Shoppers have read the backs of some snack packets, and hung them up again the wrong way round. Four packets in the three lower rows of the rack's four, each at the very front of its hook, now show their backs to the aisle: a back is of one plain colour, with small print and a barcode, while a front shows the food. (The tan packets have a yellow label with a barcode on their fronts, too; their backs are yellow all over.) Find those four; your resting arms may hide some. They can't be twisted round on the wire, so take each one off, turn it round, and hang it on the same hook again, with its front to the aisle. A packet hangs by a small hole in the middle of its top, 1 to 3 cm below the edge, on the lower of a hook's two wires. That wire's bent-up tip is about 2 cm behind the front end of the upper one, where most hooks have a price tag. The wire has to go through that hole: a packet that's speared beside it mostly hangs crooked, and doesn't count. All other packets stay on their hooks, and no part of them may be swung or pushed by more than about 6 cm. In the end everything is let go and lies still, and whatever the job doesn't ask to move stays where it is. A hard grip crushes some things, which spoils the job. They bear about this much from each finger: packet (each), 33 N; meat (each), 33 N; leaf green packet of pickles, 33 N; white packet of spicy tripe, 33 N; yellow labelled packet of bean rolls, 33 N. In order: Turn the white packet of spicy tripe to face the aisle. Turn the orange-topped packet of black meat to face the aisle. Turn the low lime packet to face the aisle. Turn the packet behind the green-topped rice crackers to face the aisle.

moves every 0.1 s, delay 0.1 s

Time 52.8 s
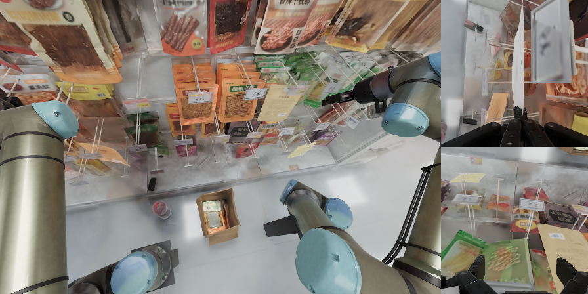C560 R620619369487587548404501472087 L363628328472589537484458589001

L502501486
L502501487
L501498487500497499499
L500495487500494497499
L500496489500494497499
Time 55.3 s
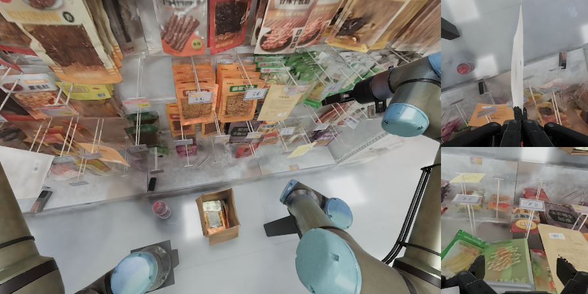C560 R620619369487587548404501472087 L353620304493599508400492506001

L488499497501478493499
L488500498501479493499
L488500498501479493499
L488500498501479494499
L488500499501478494499
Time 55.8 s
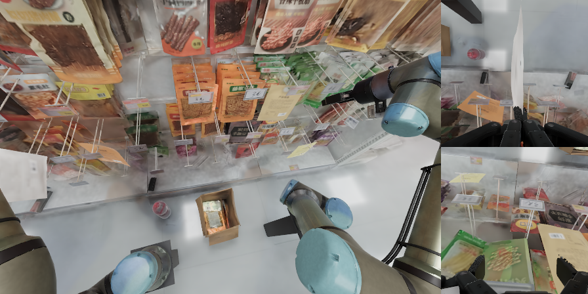C560 R620619369487587548404501472087 L348620303501600509404503472001

L488500500502478494499
L489500502502478493499
L489501502503479493499
L488501503503479493499
L487501503503479493499
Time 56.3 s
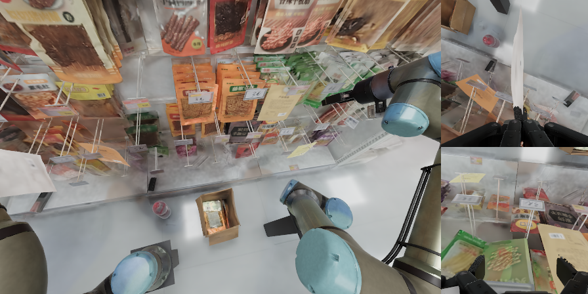C560 R620619369487587548404501472087 L343620303507599514420514442001

L487500504503479493499
L488501505503479493499
L488501506503479493499
L488501507504479493499
L488501507504479493499
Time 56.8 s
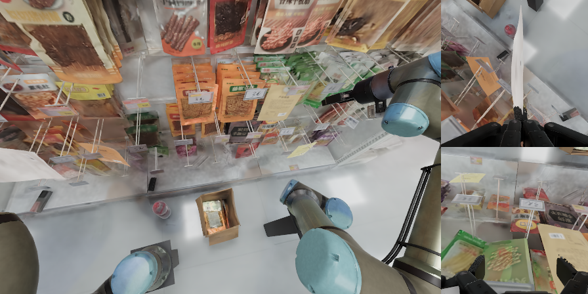C560 R620619369487587548404501472087 L338620306512597522445525420001

L488502507504479493499
L488504508503479492499
L488503508504479492499
L489504509504479492499
L489504510504479492499
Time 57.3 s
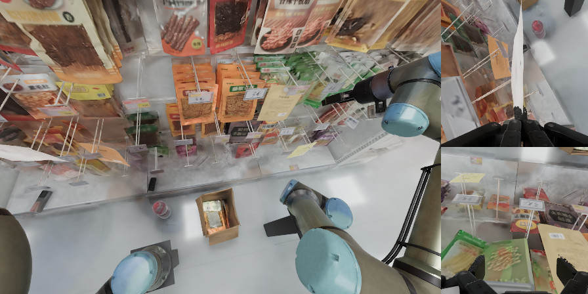C560 R620619369487587548404501472087 L333621309514593533477535409001

L490508511503480492499
L491509511503481492499
L495508507502487495499
L496508508502489495499
L496510509502490496499
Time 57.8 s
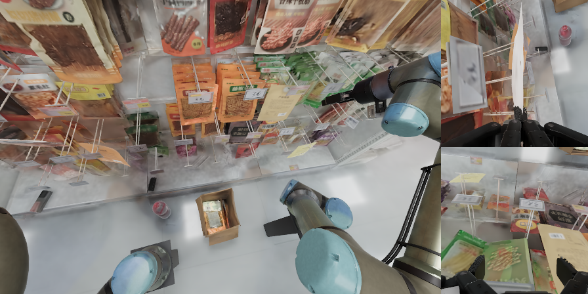C560 R620619369487587548404501472087 L329624313513590540504540409001

L497508509502491496499
L497507510501494497499
L497504513501496498499
L497504512501497498499
L497501512
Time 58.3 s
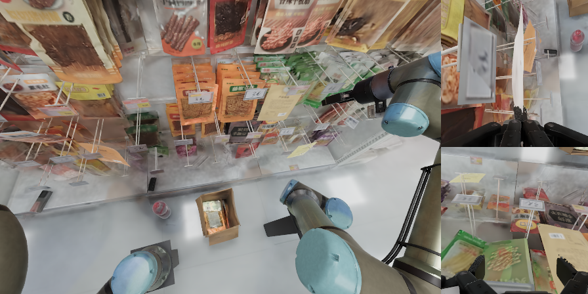C560 R620619369487587548404501472087 L328627318513589544516542411001

L498501513
L498500512
L497500512
L497500513
L497500513
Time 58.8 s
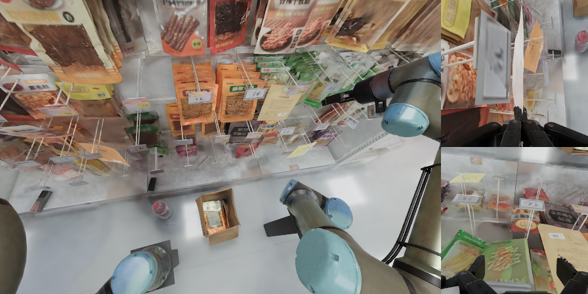C560 R620619369487587548404501472087 L327627324513589544516542411001

L498496511
L498493510498500500499
L499487508497500500499
L500484503496500499499
L501482499495500499499
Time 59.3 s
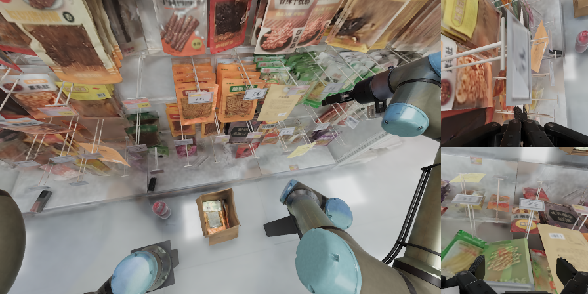C560 R620619369487587548404501472087 L326623327514590542516540410001

L502482498493500499499
L502482498492500499499
L503482497492500499499
L501489498495500499499
L501496499
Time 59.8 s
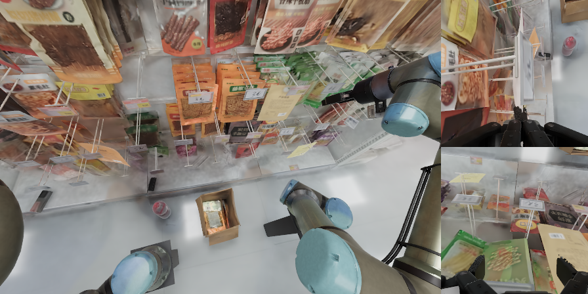C560 R620619369487587548404501472087 L328615326515593532517529406001

hold
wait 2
L500499502
L500499504
L500498505
L500499505
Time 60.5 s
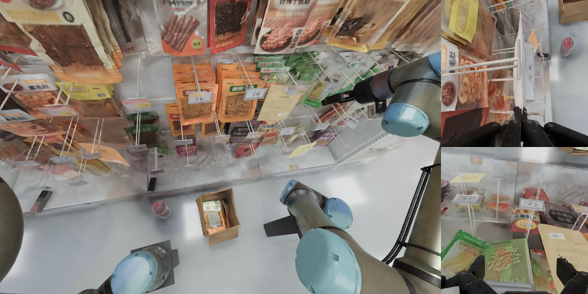C560 R620619369487587548404501472087 L328615327516593532517529406001

L500499504
L500501504
L500502504
L500502504
L500502503
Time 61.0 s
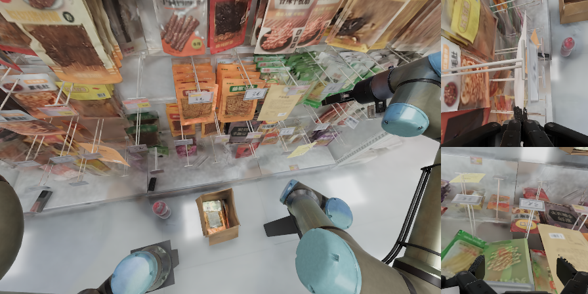C560 R620619369487587548404501472087 L328615328515594532517529406002

L500503503
L500503503
L499504504
L499504504
L499504504
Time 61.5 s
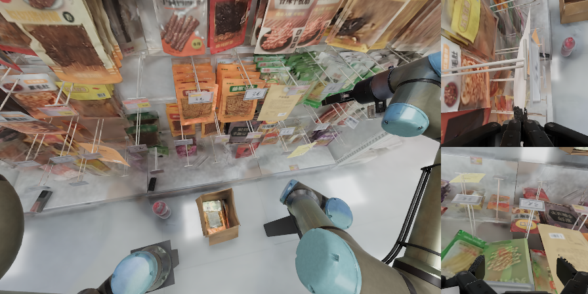C560 R620619369487587548404501472087 L327616329515593532517529406002

L500503502
L500503502
L500503502
L500502503
L499503503
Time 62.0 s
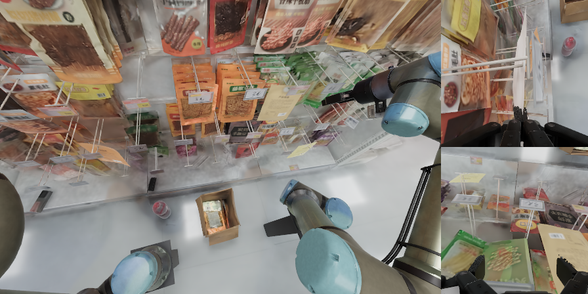C560 R620619369487587548404501472087 L327617330515593532517529406002

L499503503
L499502501
hold
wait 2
L499503506502500500499
L498506511503500501499
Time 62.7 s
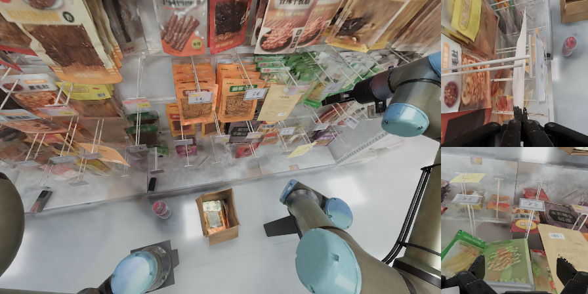C560 R620619369487587548404501472087 L327617331515593532517530406002

L499506510503500501499
L499504510503500501499
L498502512505500500499
L497502516506500500499
L497503516505500500499
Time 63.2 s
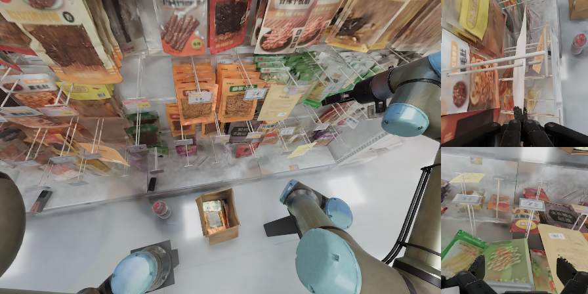C560 R620619369487587548404501472087 L326619337514591539517537408002

L496502515505499501499
L497502516505500501499
L497503516506500501499
L497503516505500501499
L498503510503500500514
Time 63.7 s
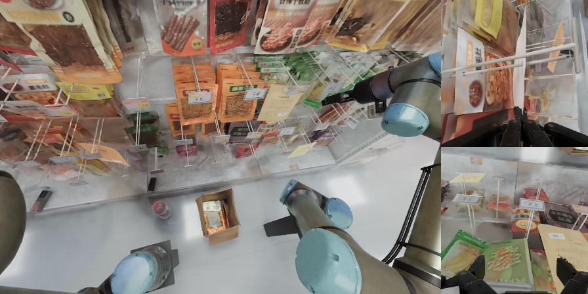C560 R620619369487587548404501472087 L324620344513588547516544412002

L499502505501500500509
L500501501500500500508
hold
L500500500500500500504
L500500500500500500505
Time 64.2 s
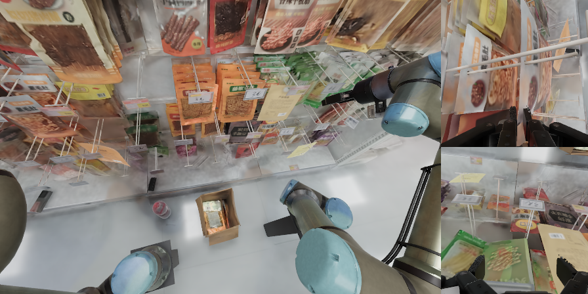C560 R620619369487587548404501472087 L324621345512587547516545412011

L500500501
hold
L499495498500500500511
L498490495500500500511
L497476481500500500526
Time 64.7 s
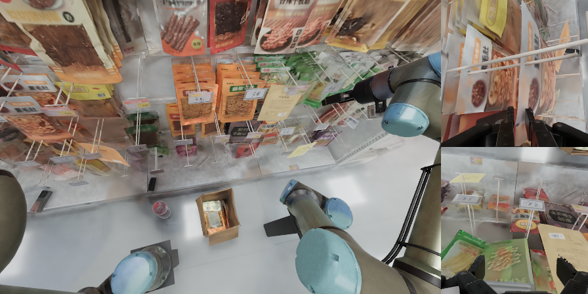C560 R620619369487587548404501472087 L324619344513587547516545412026

L497466468500500500516
L497458459500500500527
L497457459500500500514
L498472474500500500511
L499487489
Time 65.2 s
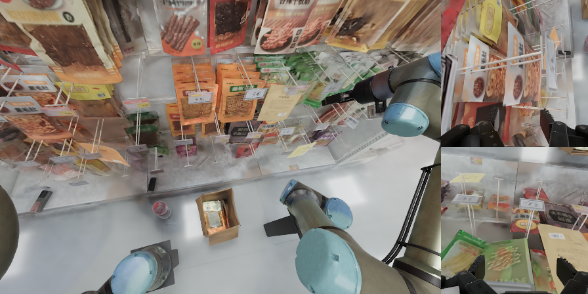C560 R620619369487587548404501472087 L323603329513587547517545412055

hold
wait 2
L502504496
L507515485498500500500
L514531470495500499500
L522545456491500498500
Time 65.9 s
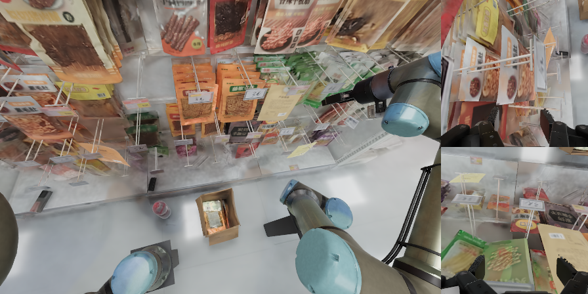C560 R620619369487587548404501472087 L325608325513588545517543411055

L529555446490501498500
L534559442490501498500
L534557444491501498500
L530547453492500498500
L520532468495500498500
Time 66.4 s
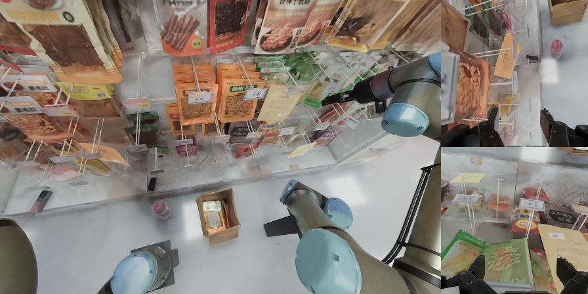C560 R620619369487587548404501472087 L340632301517593531517528406055

L509515485
L502504496
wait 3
L500504503
L501512512501500501500
L502524526503500501500
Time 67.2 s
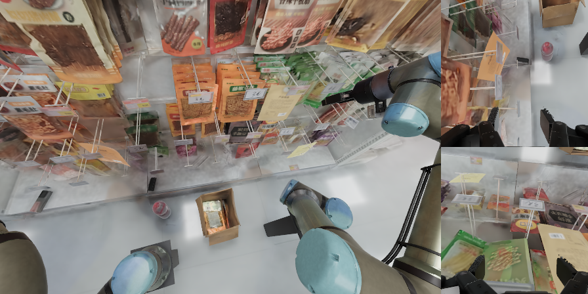C560 R620619369487587548404501472087 L342637299517594530517527405055

L506536538504500501500
L510544545505500500500
L516550549506500500500
L522553549507500500500
L528552547507500500500
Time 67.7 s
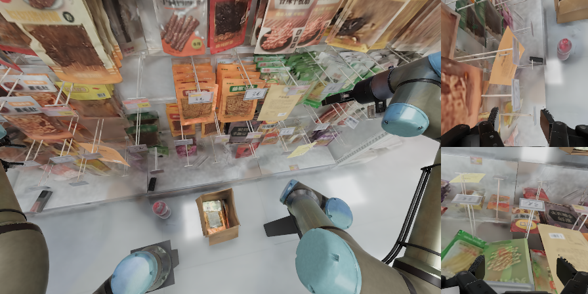C560 R620619369487587548404501472087 L347657318516591538517535408055

L531549541507501500500
L532543535507501499500
L530537527506501499500
L526527519504500499500
L517518511
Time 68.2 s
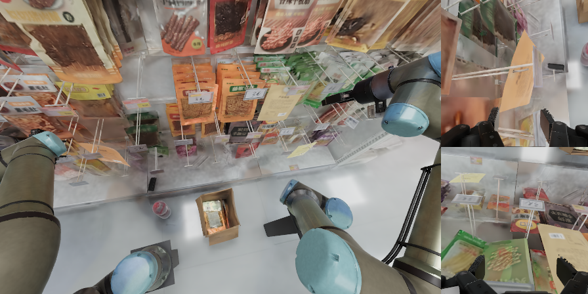C560 R620619369487587548404501472087 L360675334517587547516545412055

L508508505
L501503501
hold
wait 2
L499505504499499503500
L499509508498497506500
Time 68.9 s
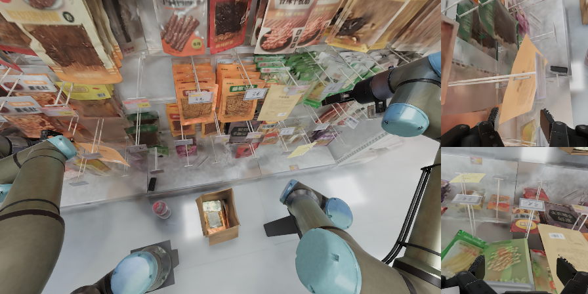C560 R620619369487587548404501472087 L362677335516587547516545412055

L499512512497495509500
L499512512496495509500
L499511512496495509500
L500511512497496508500
L500512511497497507500
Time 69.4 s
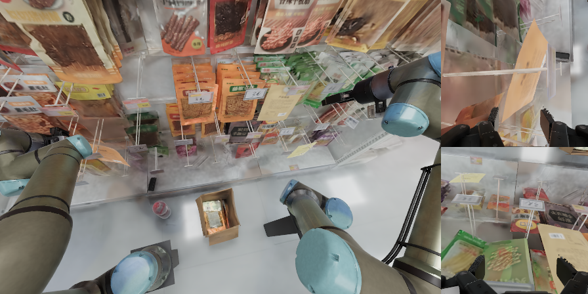C560 R620619369487587548404501472087 L361682340501590543517542411055

L499512509498498505500
L499508506498498503500
L499508505499498502500
L500508506
L499509507500499502500
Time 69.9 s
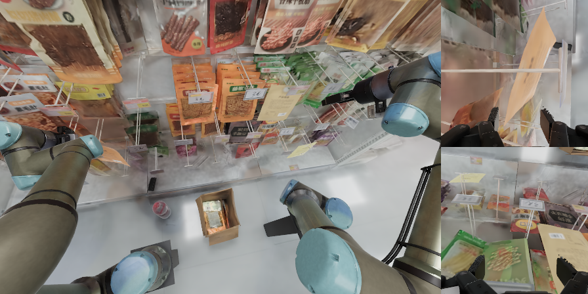C560 R620619369487587548404501472087 L361686344495591540517541410055

L500506504
L500506503
L500506502
L500507503
L500506502
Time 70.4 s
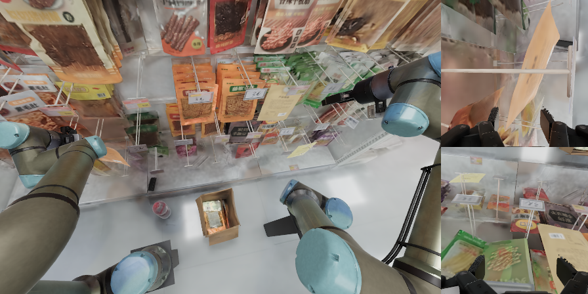C560 R620619369487587548404501472087 L360689345493591540517541410055

L500506502
L500506502
L500505501
L500505501
L500504500
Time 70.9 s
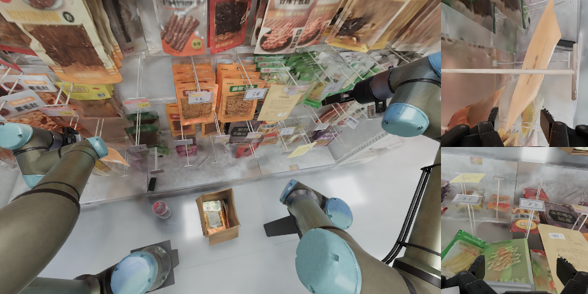C560 R620619369487587548404501472087 L360691346493591540517541410055

L500504501
L500504500
L500504500
L500504500
L500503501
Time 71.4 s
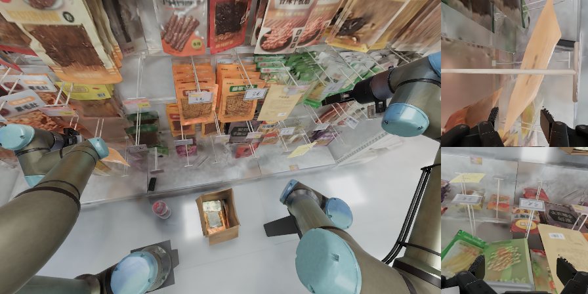C560 R620619369487587548404501472087 L360693346493591540517541410055

L500502500
L500502500499500501485
L501501499499500501485
L501501499500500500474
L501500498500500500487
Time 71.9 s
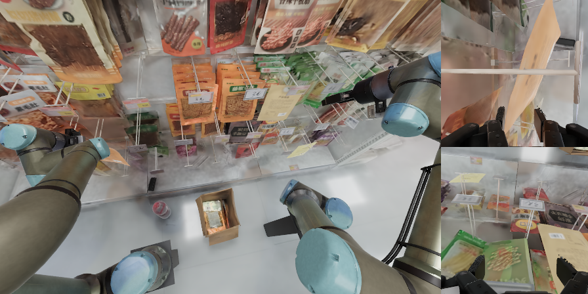C560 R620619369487587548404501472087 L360693346493592540516540410039

L500499498500500500480
L500499497500500500491
L501499498500500500485
L501499498500500500493
L500499499500500500488
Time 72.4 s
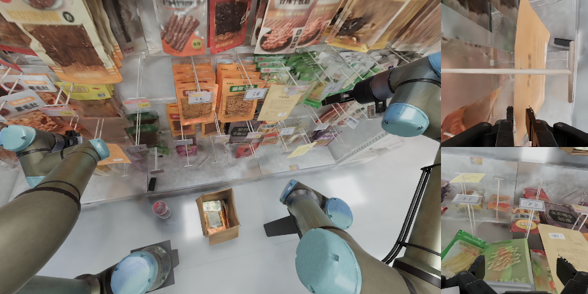C560 R620619369487587548404501472087 L360693345493592540516540410011

L499499499500500500495
L499499499500500500489
L499500500500500500494
L499499500500500500495
hold
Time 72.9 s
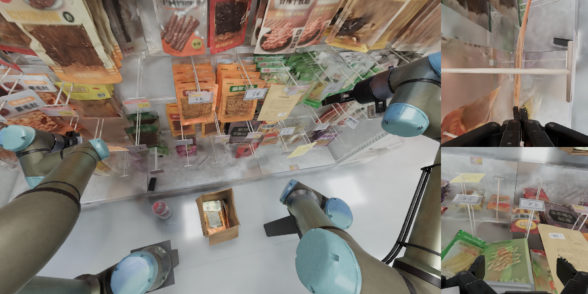C560 R620619369487587548404501472087 L360693345493592539517540410002

hold
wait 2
L501499495
L503498489498500500499
L503499489
L502499488497500499499
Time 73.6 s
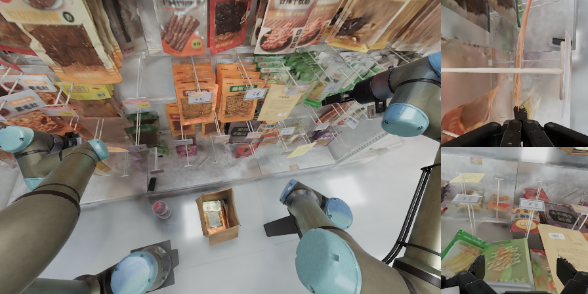C560 R620619369487587548404501472087 L361692342493592538517539409001

L503499487
L503497483497500499499
L504496483497500500499
L502497489
L502499488498500500499
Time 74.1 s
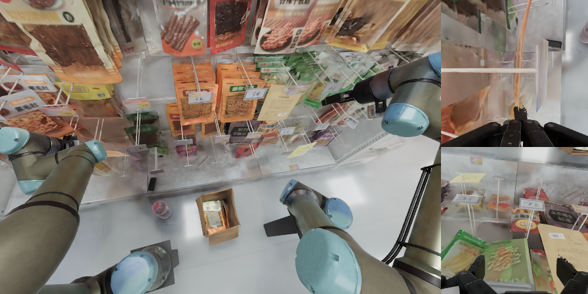C560 R620619369487587548404501472087 L362691337493593535517536408001

L502501487
L502501488
L501505495507500501499
L500509501514500502499
L500514503520500503499
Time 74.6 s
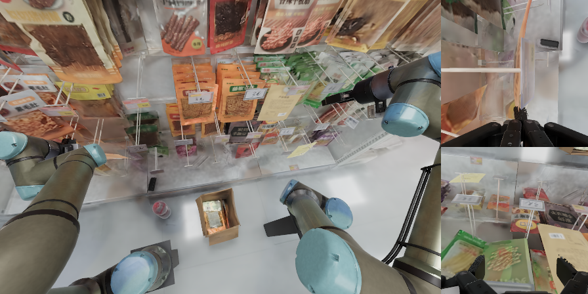C560 R620619369487587548404501472087 L362692334492591542516542411001

L500516504521500503499
L500512502513500502499
L501512500509500501499
L501513500507500501499
L501516500509500501499
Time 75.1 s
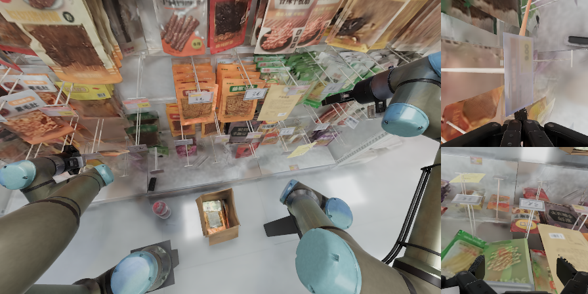C560 R620619369487587548404501472087 L362697335489579561514562423001

L501511493504500500499
L502506487
L502503488
L503501488
L503500487
